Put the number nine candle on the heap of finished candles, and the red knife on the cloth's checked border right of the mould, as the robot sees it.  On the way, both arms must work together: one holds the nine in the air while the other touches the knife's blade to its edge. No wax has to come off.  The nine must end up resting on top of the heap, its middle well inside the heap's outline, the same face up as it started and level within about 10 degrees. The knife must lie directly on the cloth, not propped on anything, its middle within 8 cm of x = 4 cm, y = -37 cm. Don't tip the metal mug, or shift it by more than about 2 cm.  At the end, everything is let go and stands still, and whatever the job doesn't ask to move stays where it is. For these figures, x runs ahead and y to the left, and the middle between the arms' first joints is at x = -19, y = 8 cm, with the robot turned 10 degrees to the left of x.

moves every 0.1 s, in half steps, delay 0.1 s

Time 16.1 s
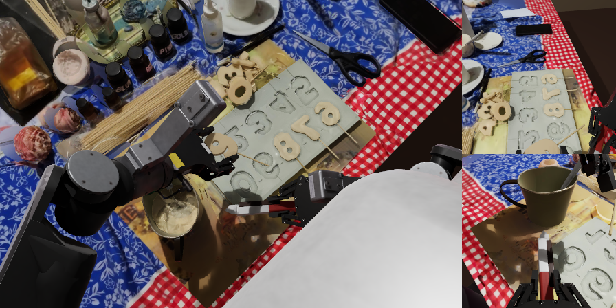C573 R518697286416554496496501600020e631620250 L496674307556570544561501421054e432637202

R511486528503494500490
R511486528
R510484527502494501490e500504507
R507490518e497506500
R505490524502498501490
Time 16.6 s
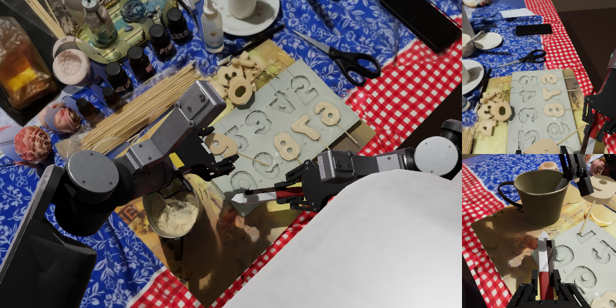C573 R520694291416554492491501600020e632620253 L496674307556570544561501421054e432637202

R506486525500496500490
R508484529503494500490
R508484529503494500490
R508484526
R508486529501494498490e499510512
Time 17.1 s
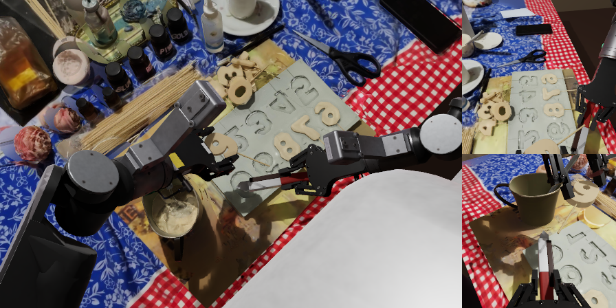C573 R522690297417554489487501599020e633621257 L496674307556570544561501421054e432637202

R506490519
R508474543502492501490
R516458562502486501490
R516444579506484499490
R511438573504484501490
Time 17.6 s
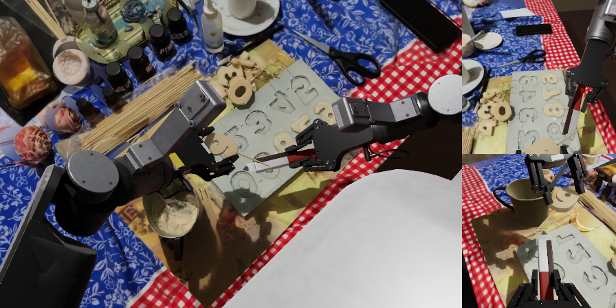C573 R525684306418554481479502598020e634623264 L496674307556570544561501421054e432637202

R497444550504490501490
R490454533503494500490
R490470510
R495488506e503492512
R497496500e504492505
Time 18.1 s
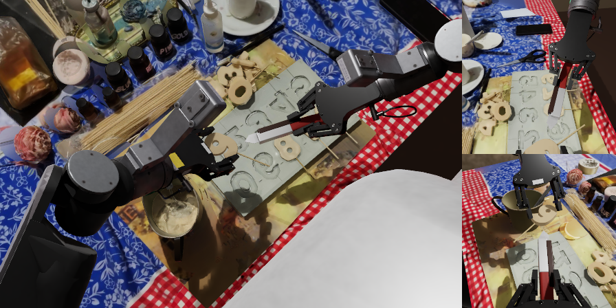C573 R525673315419554476472501596020e635624275 L496674307556570544561501421054e432637202

hold
hold
hold
R496498499
R493498500
R491498498
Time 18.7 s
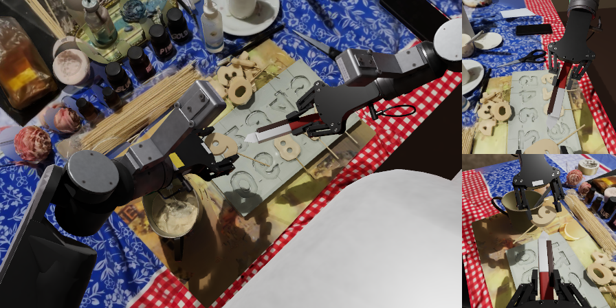C573 R524673315420554476472500596020e635623276 L496674307556570544561501421054e432637202

R492498497
R492498497
R491498498
R490496497e503492510
R492498497e504492508
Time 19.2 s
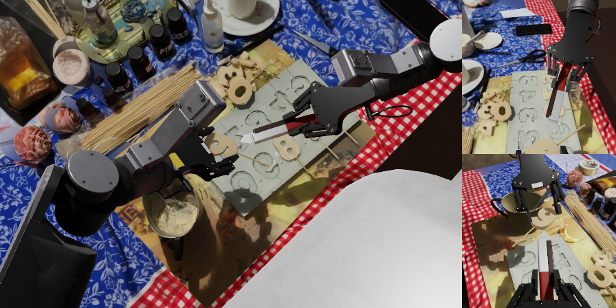C573 R523673315419554476472500596020e635623277 L496674307556570544562501421054e432637202

R496500495
R495500496
R495500496
R495500496
R494498498
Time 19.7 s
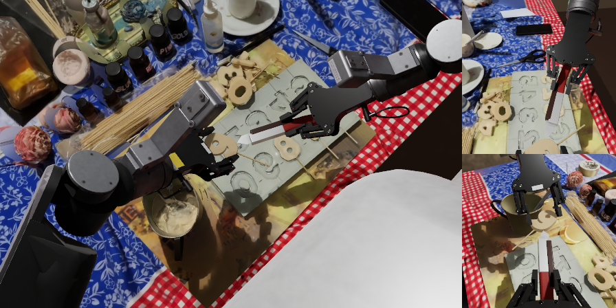C573 R522673314420554476472501596020e635622278 L496674307556570544562501421054e432637202

R494498498
R494500498
R494500498
R494498498
R500500500
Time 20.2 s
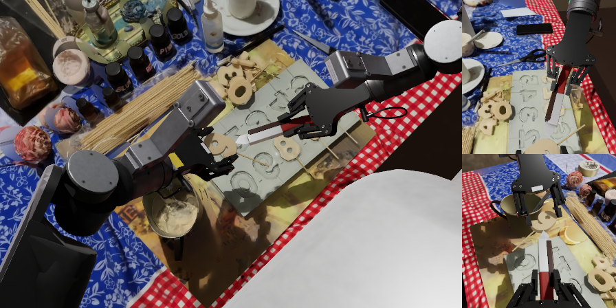C573 R521673314420554476472501596020e635623279 L496674307555570544562501421054e432637202

hold
hold
hold
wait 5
R502504504e500500500
R513514512497502500490e500498503
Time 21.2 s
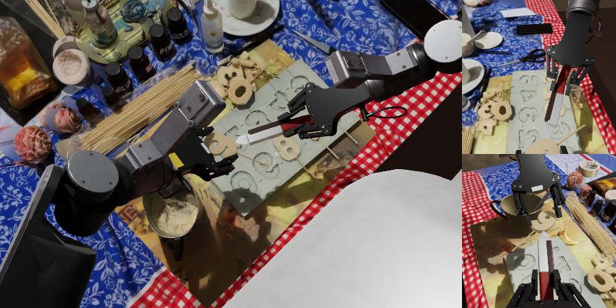C573 R521673314419554476472500596020e635623279 L496674307556570544562501421054e432637202

R528528526494504501490e502494504
R547542540492506501490e502492507 L496502502
R565554551490508500490e503490510 L496502502
R580562557492512501490e504488511
R596566559493514500490e504486511
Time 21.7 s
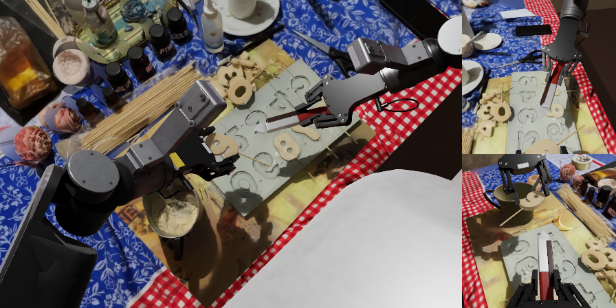C573 R531681323417550477475505597020e635622280 L497673307556570544561501421054e432637202

R613570559494514498490e503488512
R622566561498514499490e502488514
R628562556502516497490e502488514
R631556548505516494490e503486512
R627546540503514492490e502488511
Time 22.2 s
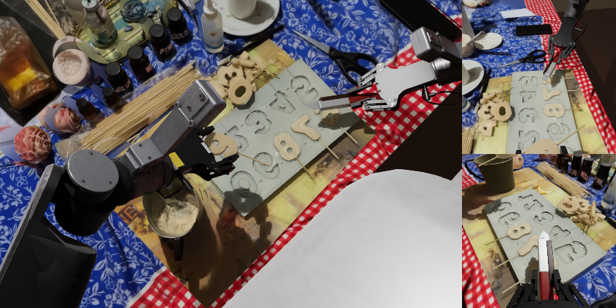C573 R559696337414549486487505599020e636619283 L496674307556570544561501421054e432637202

R616536532506512492490e502490511
R600528527506510492490e501492508
R578520516505508494490e501494508
R547512510504504495490e501496506
R520506503e500496503
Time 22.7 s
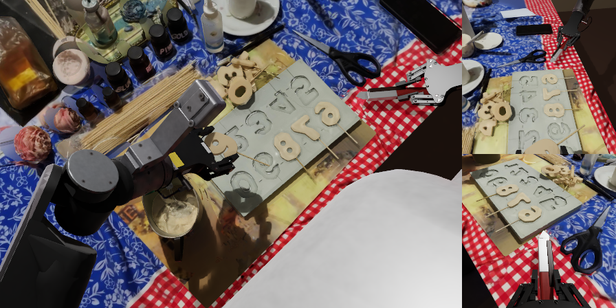C573 R583703343416554496495500600020e636617285 L496674307556570544561501421054e432637202

R506502502
hold
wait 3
R500502503
R500506503
R500508503
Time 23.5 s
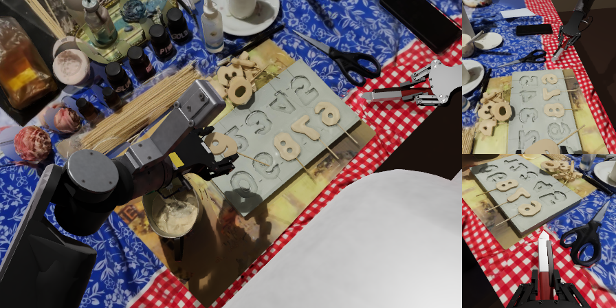C573 R585704344416555496495501600020e636617286 L496674307556570544562501421054e432637202

R499508504e501478526
R498508503e503474530
R504510495500500497490
R505510496
R501508498
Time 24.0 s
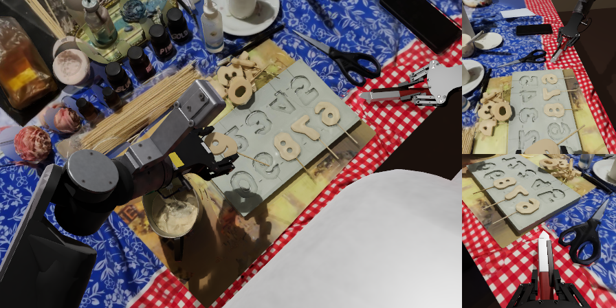C573 R585705344416554497496500600020e636614290 L496674307556570544562501421054e432637202

R500508500e498490519
R499508502e498488523
R502510497
R503510500
R500508503
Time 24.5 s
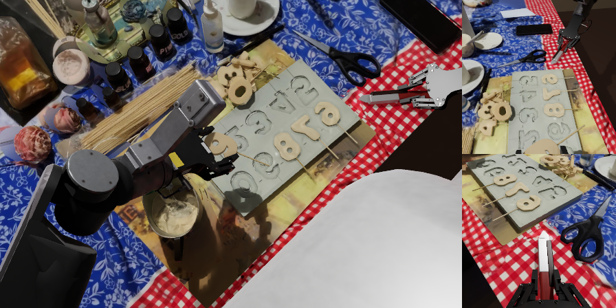C573 R585707344416554497496500600020e636613293 L496674307556570544562501421054e432637202

R500500500
R500500500
hold
hold
hold
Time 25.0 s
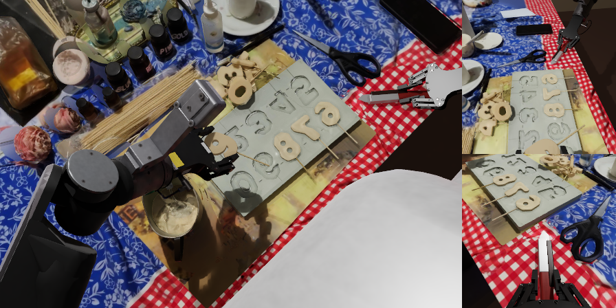C573 R585707344416554497496500600020e636614293 L496674307556570544562501421054e432637202

R500500500500500500519
R500500500500500500519
R500500500502500501515
hold
hold
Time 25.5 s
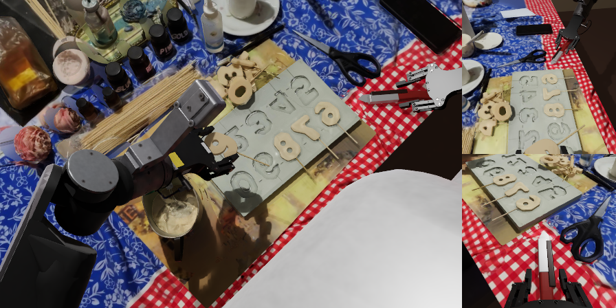C573 R585707344416554497496499600037e636613293 L496674307556570544562501421054e432637202

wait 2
R500488500
R500476500
R500454500499504492500
R503440500498508483500
R505434494497512480500
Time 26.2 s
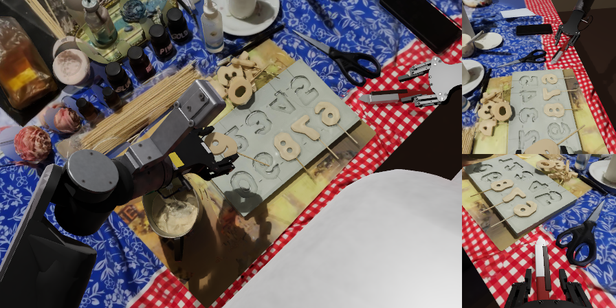C573 R584701345418557499499499600037e637608290 L496674307556570544562501421054e432637202

R506436492498516479500e515460409
R503460492500510487500e507490430
R496478502
R496496502
hold
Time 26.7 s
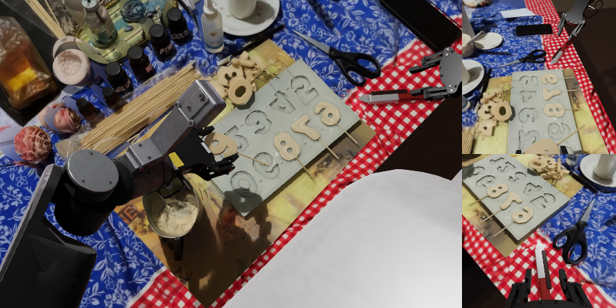C573 R585692344425566505506500600037e640599278 L496674307556570544562501421054e432637202

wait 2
L506506519500488500490
L512512537500476500490
L525516551500470497490
L529520559500466497490
L528526563500464497490
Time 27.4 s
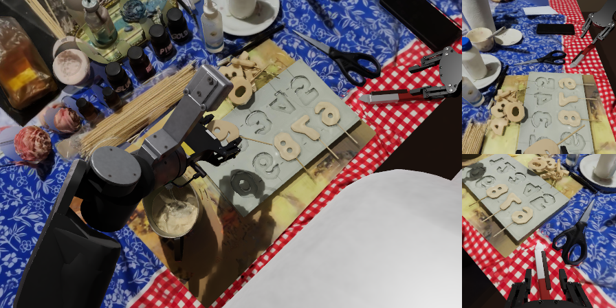C573 R585692344425566505507500600037e640599278 L497677316546571554575502434054e439644206

L526528562501464496490
L523532560499464494490
L521536558498464496490e589546531
L519538559498464496490e590538533
L516538552500466497490
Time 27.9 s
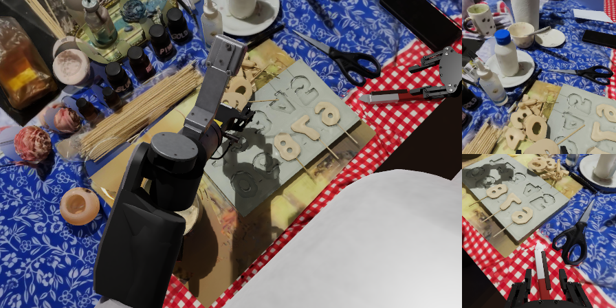C573 R585692344425566505507500600037e640599278 L500684332525571566593502462054e459658214

L513528532500478497490
L512524524498482496490
L501522528500480497490e530504517
L505522526500482497490e522500517
L502520521500486500490
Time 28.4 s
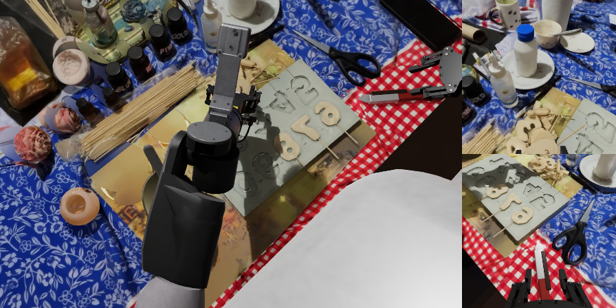C573 R585691344425566505507500600037e640599278 L502691341512571570599500483054e474662219

L505512516501492498490
L504512511498494499490
L500510510500494500490
L502510511501494498490e488492513
L500512510500494500490e479490514
